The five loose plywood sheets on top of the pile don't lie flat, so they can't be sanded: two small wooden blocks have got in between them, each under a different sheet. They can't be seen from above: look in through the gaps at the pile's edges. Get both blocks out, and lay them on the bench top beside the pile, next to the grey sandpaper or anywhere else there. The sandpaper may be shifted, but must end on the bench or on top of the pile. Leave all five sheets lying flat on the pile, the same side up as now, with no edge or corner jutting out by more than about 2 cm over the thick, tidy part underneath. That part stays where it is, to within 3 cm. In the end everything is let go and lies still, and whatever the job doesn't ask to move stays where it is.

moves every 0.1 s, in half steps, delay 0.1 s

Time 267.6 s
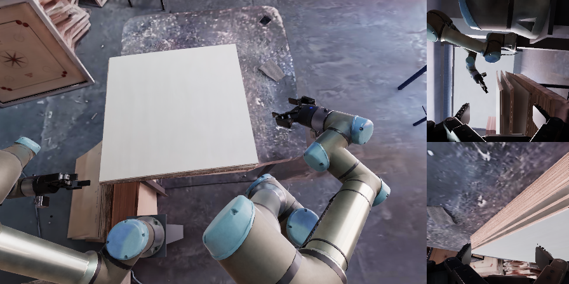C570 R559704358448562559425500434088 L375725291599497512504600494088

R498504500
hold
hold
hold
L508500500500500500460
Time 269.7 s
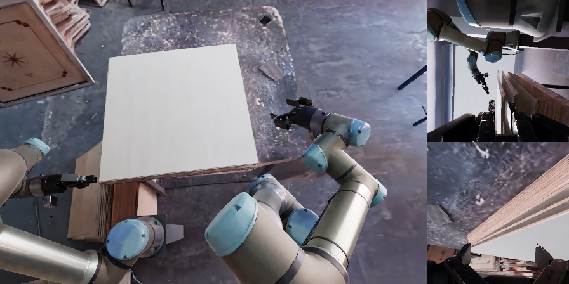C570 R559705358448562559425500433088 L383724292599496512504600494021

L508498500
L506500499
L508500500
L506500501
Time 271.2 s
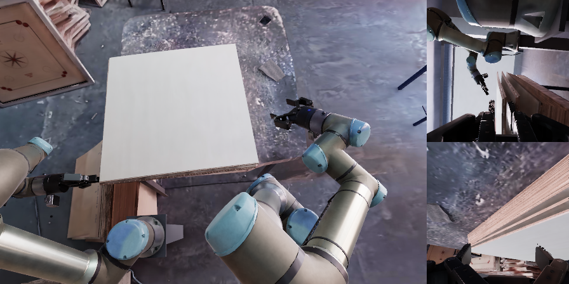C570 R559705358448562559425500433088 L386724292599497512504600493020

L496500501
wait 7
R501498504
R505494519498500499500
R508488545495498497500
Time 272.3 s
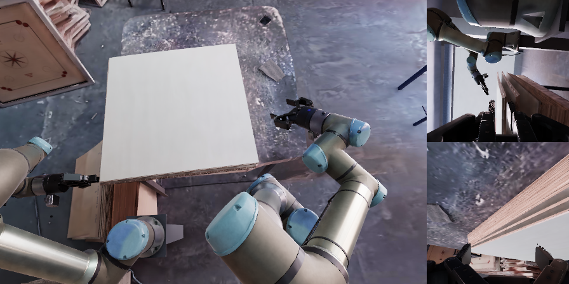C570 R559704359448562559425500433088 L385724292599497512504600493020

R511486573495498495500
R509488599495496495500
R502494623495498495500
R487504647
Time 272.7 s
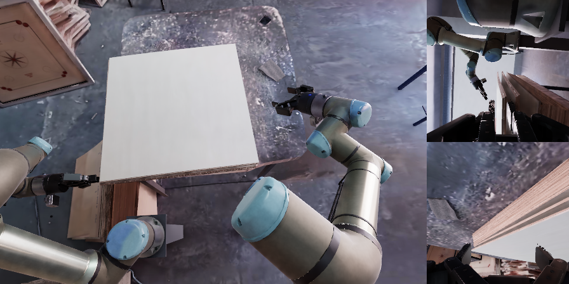C570 R560702373448565556426500432088 L385724292599497512504600493020

R468516662
R445532671
R425546670502500500500
R406558662504502499500
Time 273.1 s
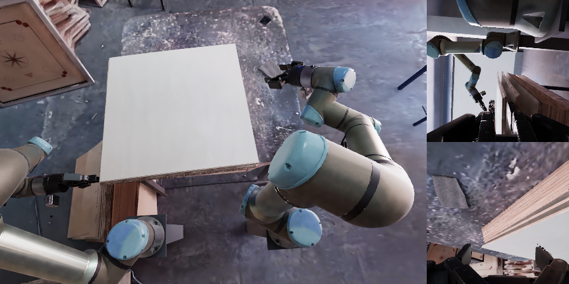C570 R554706402449566555426500432088 L385724292599497512504600493020

R393564642505502503500
R388564620505502505500
R394560592503502505500
R413548566503502505500
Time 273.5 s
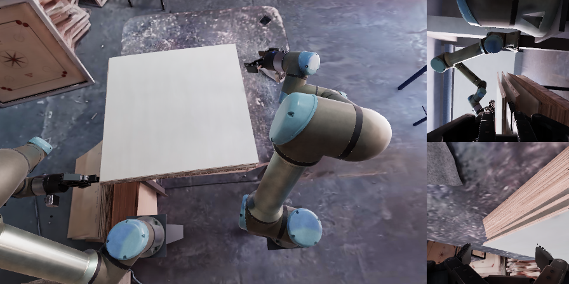C570 R533719429448563558426500433088 L385724292599497512504600493020

R445532537
R475514518
R493502506
hold
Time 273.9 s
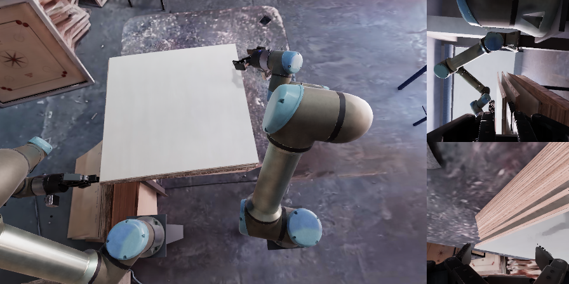C570 R526723434448562559425499434088 L385724292599497512504600493020

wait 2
R500504500 L500498498
R500508500 L500496498
R500512500 L500496498
R500512500 L498496500
R500512500 L498496500
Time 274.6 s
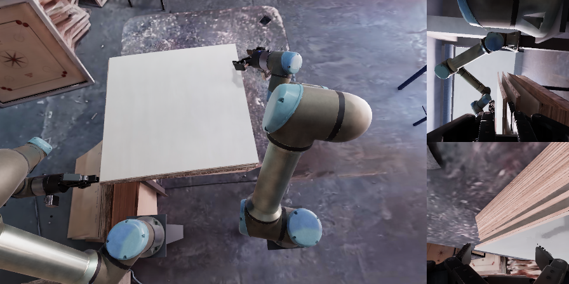C570 R526724434448562559425500434088 L385724292599496512504600493020

R500508500 L498496500
R500508498
R500508498
R500508498
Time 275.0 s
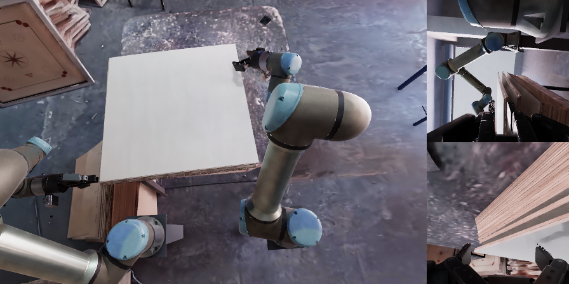C570 R526725434448562559425500434088 L385723292599497512504600493020

R500508500
R500506500
R500508500
R500506500
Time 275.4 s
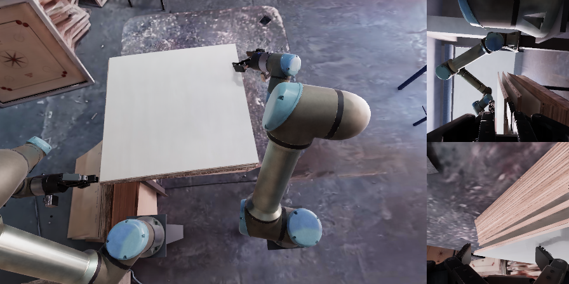C570 R526726434448562559425500434088 L385723292599497512504600493020

R500506500
R500506500
R500506500
R500508500
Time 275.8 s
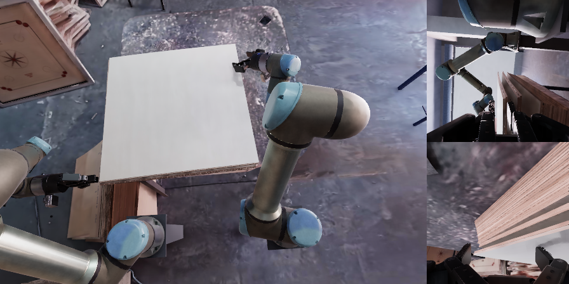C570 R526727434448562559425500434088 L385723292599497512504600493020

R500506498
R500506498
R500506498
R500506500
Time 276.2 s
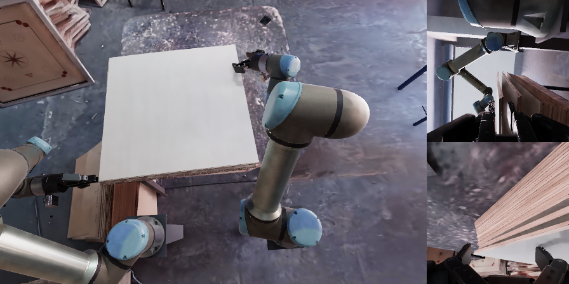C570 R526728434448562559425500434088 L385723292599497512504600493020

R500504500
hold
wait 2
L506494499498498500500
L510490498496498499500
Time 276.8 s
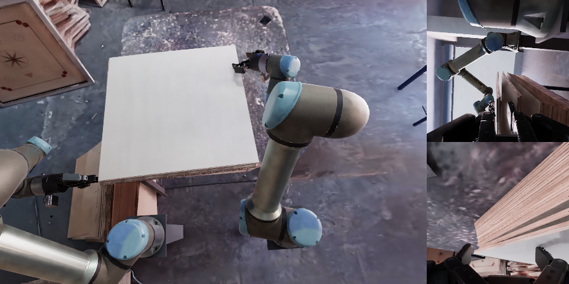C570 R526729434448562559425500434088 L385723292599497512504600493020

L520490497
L527496500
L525498502
L526500504
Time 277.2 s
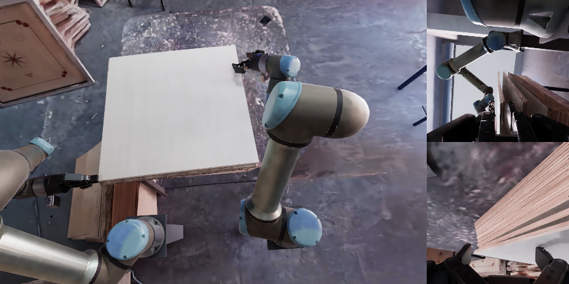C570 R526729434448562559425500434088 L389722291599497513505599491020

L528500504
L523500503
R500488500 L513500501
R500476500 L506500501
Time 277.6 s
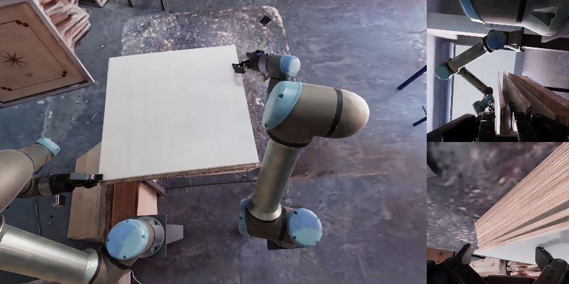C570 R526729434448562559425500434088 L393722292599497513505599491020

R500476500 L506500501
R506476501 L504500499500500500480
R514476499 L502500500500500500480
R520468499 L500500500500500500482
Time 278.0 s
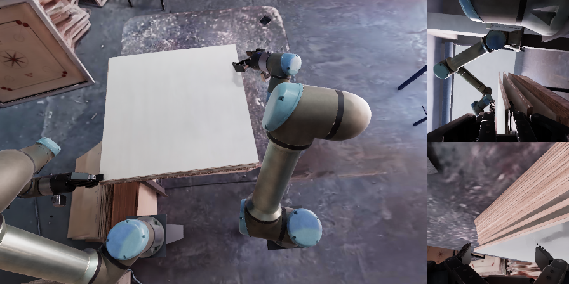C570 R527725434448562558425499434088 L393722292599497513504600491009

R522470499 L500500500500500500492
R522470497 L500500500500500500492
R522470497 L500500500500500500492
R518472498
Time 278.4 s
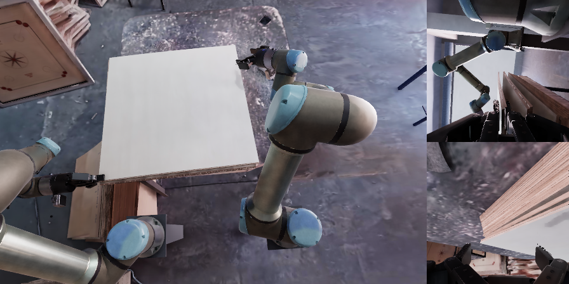C570 R530721433448562558425499434088 L393722292599497513504600491009

R521478495
R527482492
R531484491
R531484491
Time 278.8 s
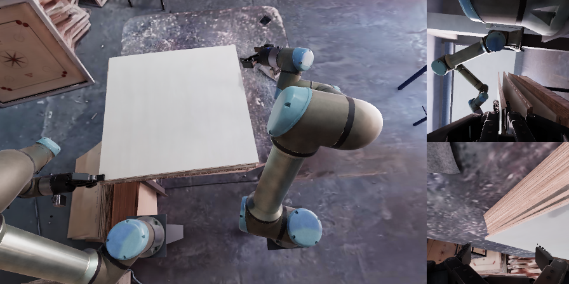C570 R534717432448562558425499434088 L393722292599497513504600491009

R531484491
R530484489
R530484489
R522488491
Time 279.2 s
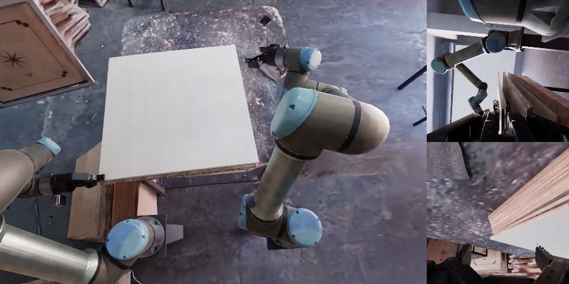C570 R540715431448562558425499434088 L393722292599497513504600491009

R519490485 L500490500
R516492480 L498482500498500499492
R518492473 L496474501496502499492
R518492473 L496474501494502499492
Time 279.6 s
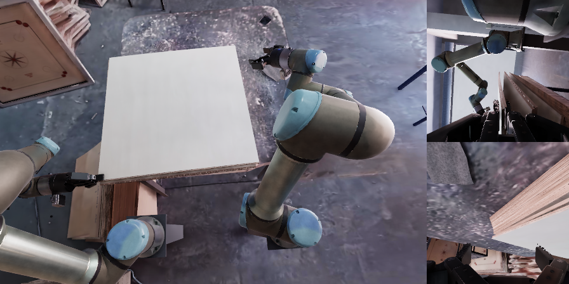C570 R543714428448562558425499434088 L393720292599496513505599490009

R518492473 L498474499
R518492473 L498474499496500499492
R518492473 L498474499496500499492
R514494482 L498482500
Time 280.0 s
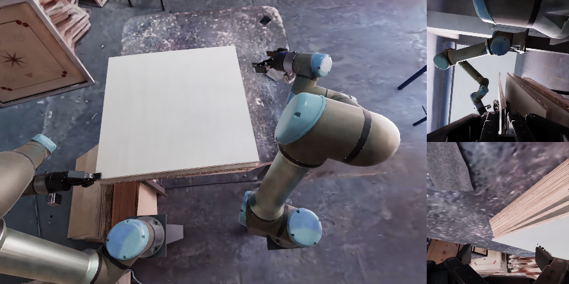C570 R546714423448562558425499434088 L393715292599496512505599488009

R512494481 L498480500496500501492
R509494477 L497476503496500499492
R511492469 L497468503494500499492
R511492469 L497468503494500499492
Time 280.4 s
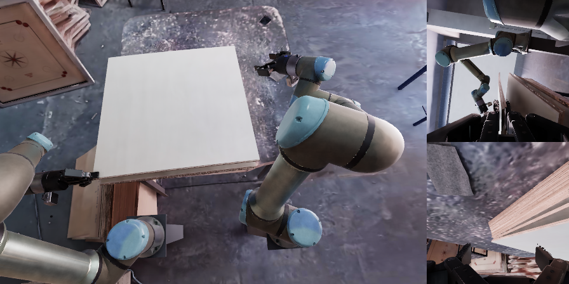C570 R548713419448562558425499434088 L392711293599497512505599485009

R511492469 L497468503494500499492
R511494469 L495468503494500499492
R511494469 L497468503494500499492
R510494479 L496478501
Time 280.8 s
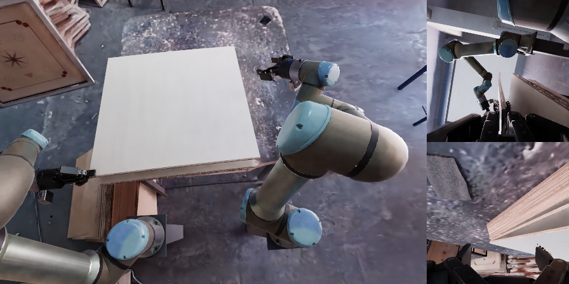C570 R550712413448562558425499434088 L392706293599497512506598481009

R506494480 L499478502496500499492
R505494476 L497476503496500499492
R505494468 L497468505494500499492
R505492470 L495466505494500499492
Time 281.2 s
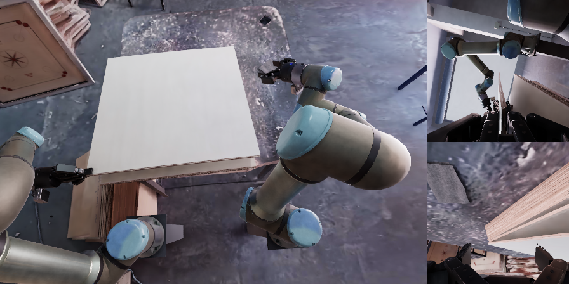C570 R551712408448562558425499434088 L391701294599497512506597478009

R505494470 L496466507494500499492
R505494470 L496466507494500499492
R505494468 L497468507494500499492
R504494474 L497472505
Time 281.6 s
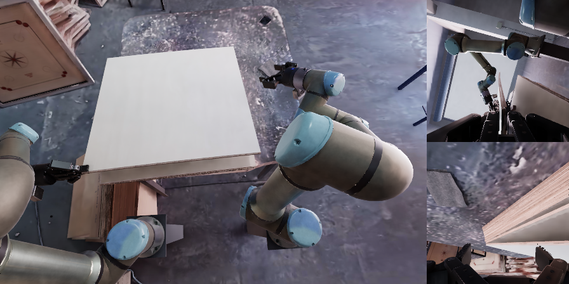C570 R552711403447562558425499434088 L390695295599497512506596474009

R504494474 L497474507494500499492
R504494474 L498472509494500499492
R503494470 L498468511493500497492
R504494472 L498468511494500499492
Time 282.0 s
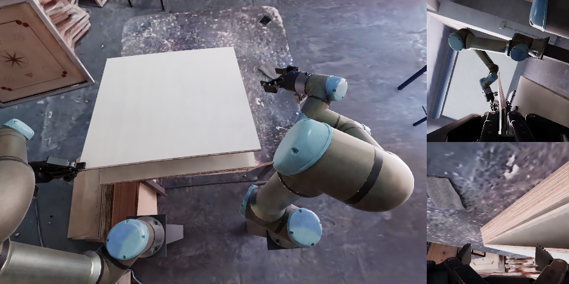C570 R553711398447562558425499434088 L390690296599497513507595471009

R503494470 L498468511494500499492
R505494470 L498468511494500499492
R505494470 L498468511494500499492
R506494472 L498468511494500499492
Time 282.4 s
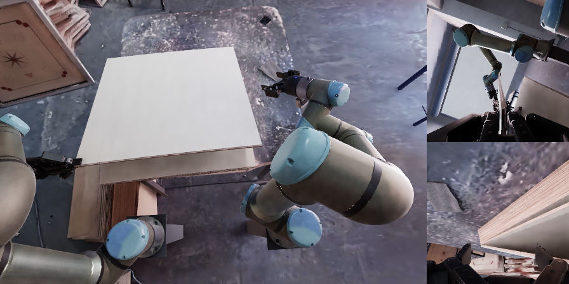C570 R554710393447562558425499434088 L390685298599497513507594467009

R504494472 L499468513494500499492
R503496470 L499470513494500499492
R505496470 L499470513494500499492
R505494470 L499470513494500499492
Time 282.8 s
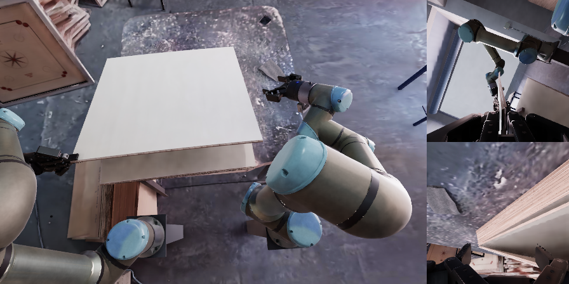C570 R554710387447562558425499434088 L389679300599497513508593463009

R505494470 L497468513494500499492
R503494470 L497468515494502499492
R505494470 L499468513494500499492
R504494474 L500474510
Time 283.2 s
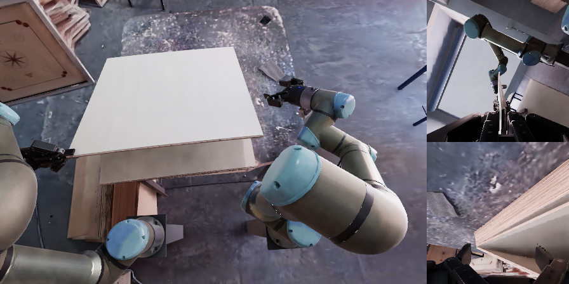C570 R555709382447562558425499434088 L389674302599497513508591460009

R504496472 L498474511496500499492
R503496470 L497474513496502499492
R505494468 L497470515493500497492
R505494468 L497474515493500497492
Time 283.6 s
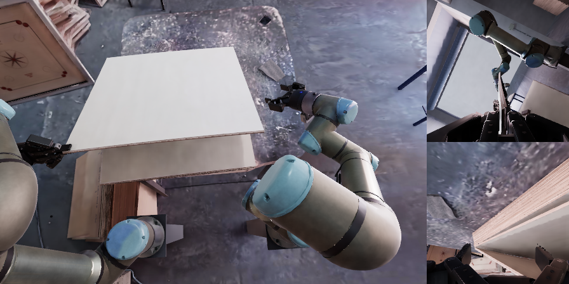C570 R556709377447562558425499434088 L389669304599497512508590457009

R505496468 L497472515494500499492
R505496468 L497474515494500499492
R505494470 L499474515494500499492
R505494478 L500480510
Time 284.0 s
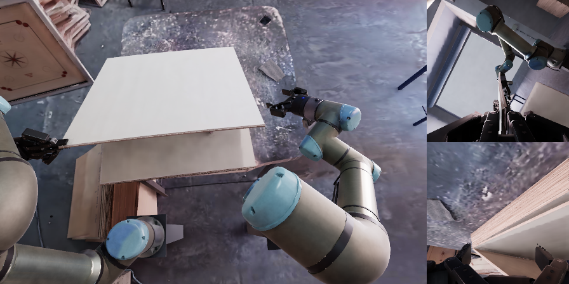C570 R557708370447562558425499434088 L388663307599497513509588453009

R504496481 L500484510
R502498481 L500486508498500499492
R503496479 L498484509
R504496481 L498488509496500499492
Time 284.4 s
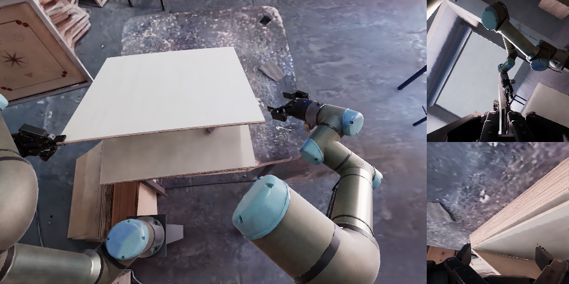C570 R557708367447562558425499433088 L388661309599497513509587452009

R503496485 L497490507
R501498485 L499490506
R501498487 L499490506498500500492
R503498487 L499492506
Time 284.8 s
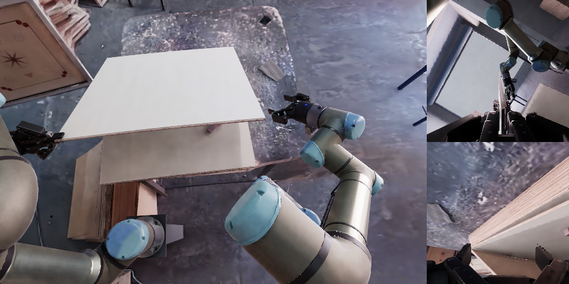C570 R558707364447562558425499433088 L388659310599497513509587451009

R502498489 L499494506496500501492
R502498489 L499492504
R502498491 L499492504
R502498491 L501492504
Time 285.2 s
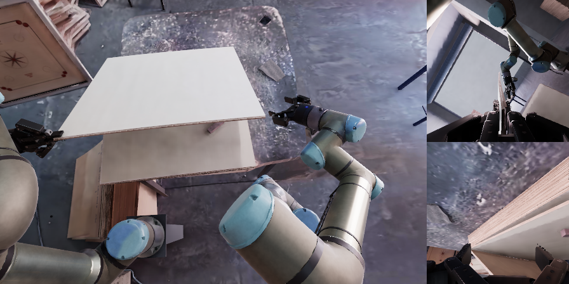C570 R558707362447562558425499433088 L388658311599497513509586449009

R501498494 L501494504
R501498494 L501496504498500499492
R501498496 L499496502
R503498493 L499496502
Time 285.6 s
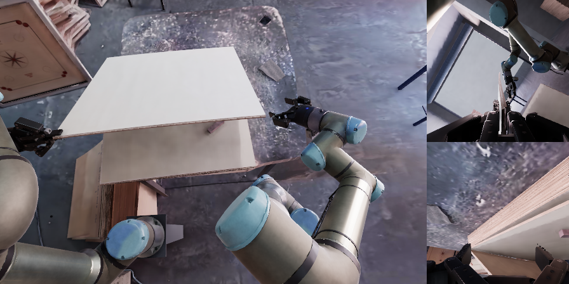C570 R558707361447562558425499433088 L388657311599497513509586449009

R501498494 L499496502
R501498494 L499496502
R501498496 L500496502
R501498496 L499496502
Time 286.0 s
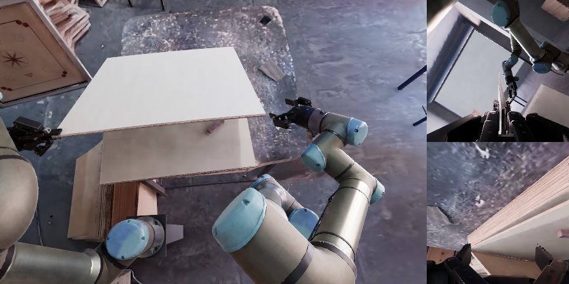C570 R558707360447562558425499433088 L388656311599497513509585449009

R501498496 L501496504
R501498494 L499496504
R501498494 L499498504
R501498494 L499498502498500499492
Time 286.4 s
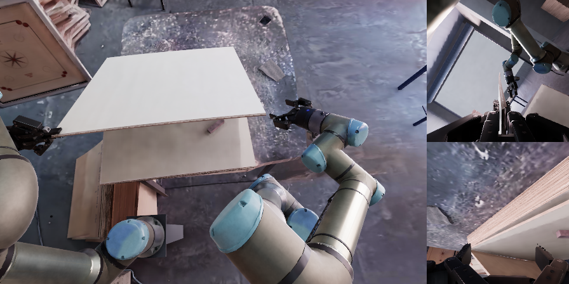C570 R558707359447562558425499433088 L388655312599497513509585449009

hold
hold
hold
hold
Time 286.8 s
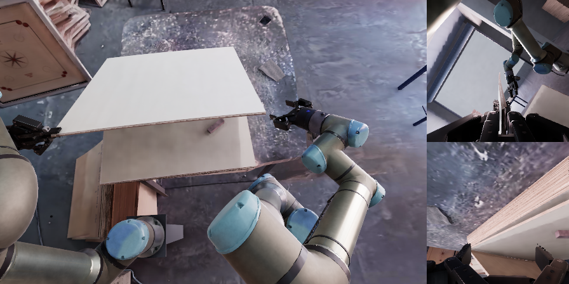C570 R558706358447562559425499433088 L387655312599497513510585448009

L496460528490500500492
L492420555481500498492
L490394578475500498492
L490398578477500497492
L493438551485500497492
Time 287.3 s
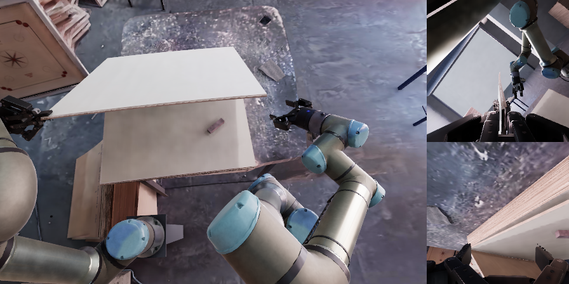C570 R558706358448562559425500434088 L386641322599497513510578439009

L497474521494500499492
hold
hold
hold
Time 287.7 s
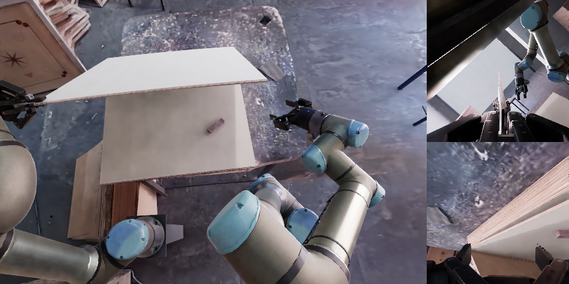C570 R558706358448562559425500434088 L385636326599497513511575435009

hold
R494502501500494500500
R472504504498480499500
R440506506495460497500
R409510505495440495500
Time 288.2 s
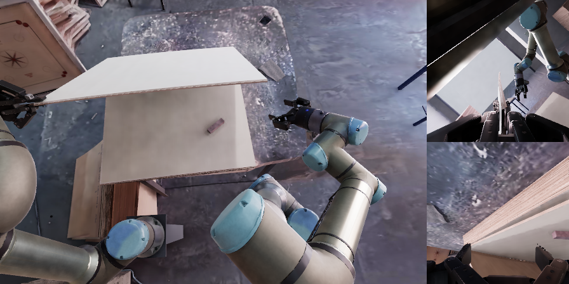C570 R555707359444562554430500428088 L385636326599497513511575435009

R385516500495422495500
R367524492495412497500
R356528482494406499500
R354532472495406503500
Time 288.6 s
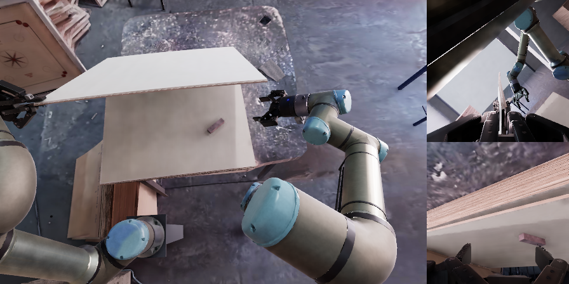C570 R534710358427565520472498404088 L385636326599497513511575435009

R362530464496412507500
R378530461496424509500
R405524463498440509500
R441516475497460505500
